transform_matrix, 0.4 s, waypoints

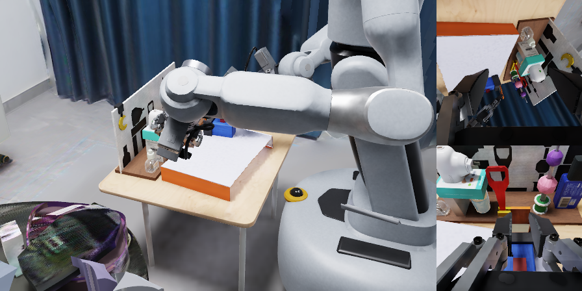R 431 -65 141, 86 5 -51, 5 -100 -2, 21. L 386 272 213, 42 -56 -71, 91 22 36, 72. Camera -54 1102 756, 32 -80 -51, -93 -36 -1
right matrix: 0.508 0.045 0.860 0.431 0.006 -0.999 0.049 -0.065 0.861 -0.020 -0.508 0.141; gripper: 0.021
left matrix: 0.046 0.908 0.416 0.386 0.797 0.218 -0.563 0.272 -0.602 0.358 -0.714 0.213; gripper: 0.072

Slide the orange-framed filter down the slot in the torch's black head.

right matrix: 0.508 0.043 0.860 0.431 0.008 -0.999 0.045 -0.068 0.861 -0.016 -0.508 0.125; gripper: 0.011
left gripper: 0.073
